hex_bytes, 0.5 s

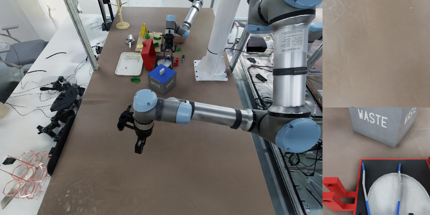R 55 949 1246, -7 78 -63, -99 0 12, 66. L -88 730 323, -11 99 -5, 24 7 97, 87. Camera 1005, 0 81 58, 100 0 0

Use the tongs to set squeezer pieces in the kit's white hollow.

7E280784D8008008003F6800800800800800800017
